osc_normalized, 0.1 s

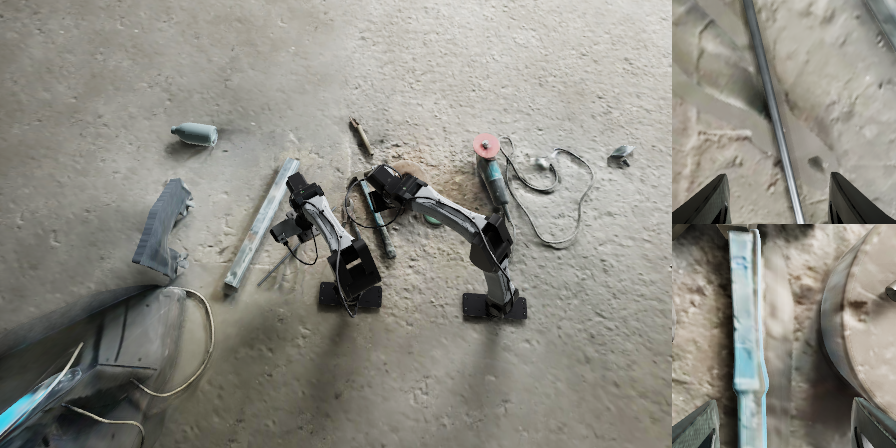R 306 147 92, 31 13 -94, 41 -91 1, 63. L 159 407 101, -23 27 -94, 77 63 -1, 48. Camera -150 265 1277, 29 2 -96, 8 -100 0

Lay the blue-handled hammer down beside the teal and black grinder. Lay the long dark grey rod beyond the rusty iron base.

[-0.006, 0.019, -0.054, -0.007, 0.009, 0.013, -0.27, -0.007, 0.005, -0.049, -0.001, -0.003, 0.044, 0.05]
